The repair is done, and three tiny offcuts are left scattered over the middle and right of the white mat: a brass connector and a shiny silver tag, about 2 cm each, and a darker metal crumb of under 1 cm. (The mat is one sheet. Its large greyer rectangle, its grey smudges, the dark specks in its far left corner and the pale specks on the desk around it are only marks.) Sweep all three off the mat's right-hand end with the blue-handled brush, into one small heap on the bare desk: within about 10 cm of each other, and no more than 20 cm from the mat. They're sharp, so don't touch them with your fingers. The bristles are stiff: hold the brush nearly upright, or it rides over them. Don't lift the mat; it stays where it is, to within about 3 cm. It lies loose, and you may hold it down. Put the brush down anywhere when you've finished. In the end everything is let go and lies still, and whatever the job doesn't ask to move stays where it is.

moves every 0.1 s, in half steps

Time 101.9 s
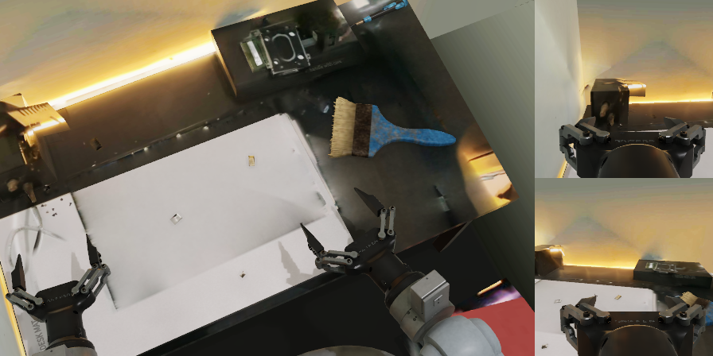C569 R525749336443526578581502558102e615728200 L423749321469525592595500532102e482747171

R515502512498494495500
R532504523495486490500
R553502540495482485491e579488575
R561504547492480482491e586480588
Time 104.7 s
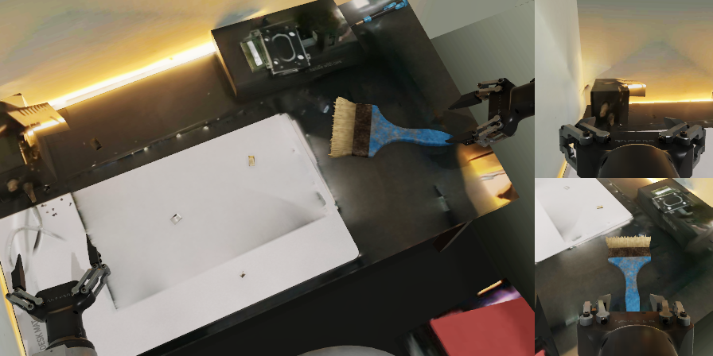C569 R580757373440580509516500599060e650686280 L423749321469525592595500532102e482747171

R510498512499496497500
R508500512499496497500
R510500512499496497500
R505500508
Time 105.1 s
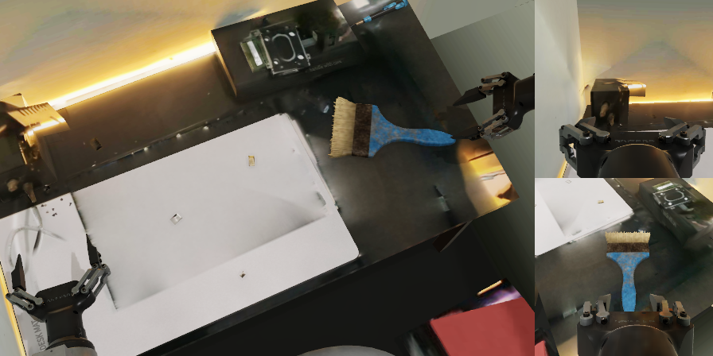C569 R582757375442581507513501599060e648688282 L423749321469525592595500532102e482747171

R502500507
Re500490504
Re503488503
R504500500
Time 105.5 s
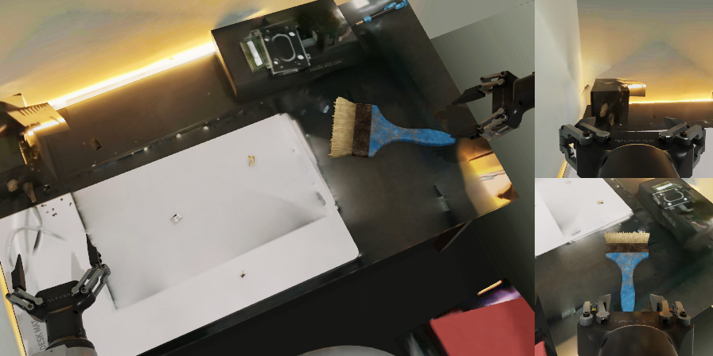C569 R582757375442581506512501599060e648687283 L423749321469525592595500532102e482747171

hold
hold
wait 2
R492526499
R481552499
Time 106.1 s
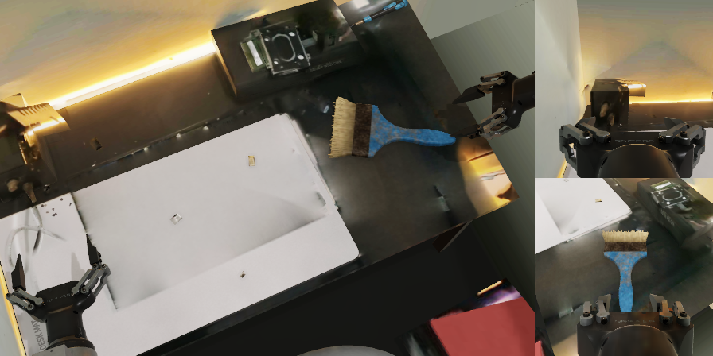C569 R582760375442581507513500599060e648688283 L423749321469525592595500532102e482747171

R474564495
R476552495
R483538500
R487528501
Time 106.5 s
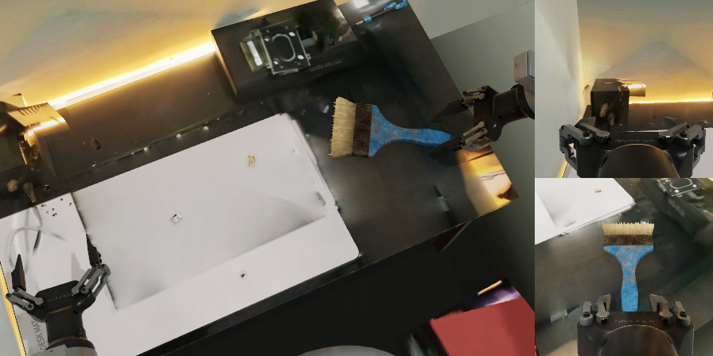C569 R578769375442581507512501599060e645693284 L423749321469525592595500532102e482747171

R489524502
R489520502
R489518500
R491516501
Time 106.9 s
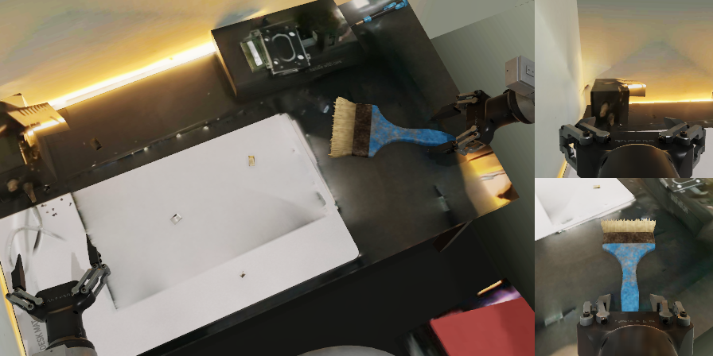C569 R576773375442581507512501599060e644696284 L423749321469525592595500532102e482747171

R491516501e496500505
R491514501e496500505
R496514499
R497510501500500500460
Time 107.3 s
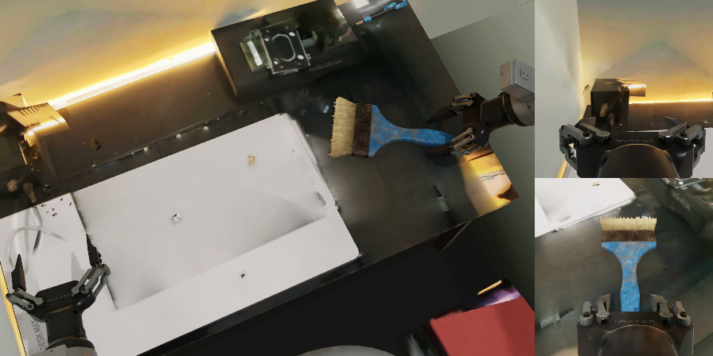C569 R575775375442581507512501599060e643696285 L423749321469525592595500532102e482747171

R496508500500500500460
R497504501500500500460
R498504499500500500470
R498504499500500500471
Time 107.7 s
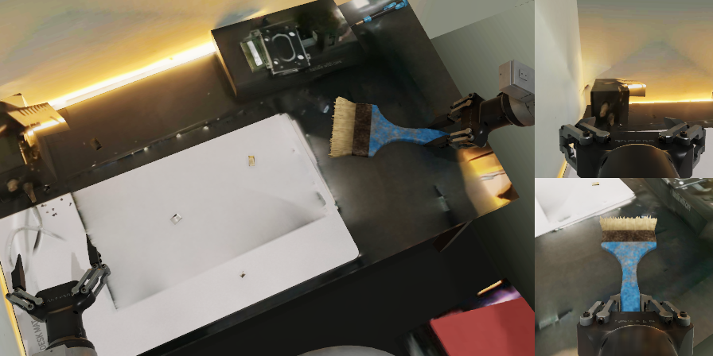C569 R575776375442581507512501599030e643696285 L423749321469525592595500532102e482747171

R498504499500500500471
R499504497500500500471
R499504497
R499504497
R499504497
R499504497
R499504497
R499504497
R501504498
R501504498
R491474495502496501490
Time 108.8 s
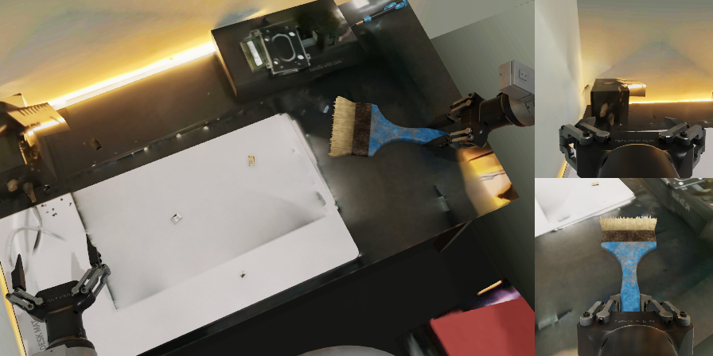C569 R574776375442581507512500599030e643696285 L423749321469525592595500532102e482747171

R486446492506492502490
R453424489515486506490
R427422483521482506490
R410428468521480506490
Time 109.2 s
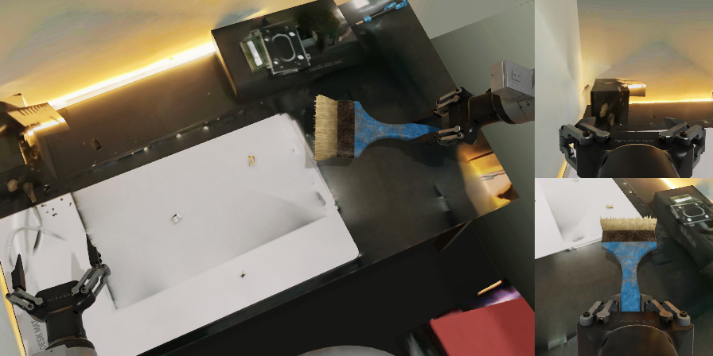C569 R566765373439579509504492600030e646692283 L423749321469525592595500532102e482747171

R410428468519480505490
R410428468519478505490
R407426473521480506490
R409424474523480507490
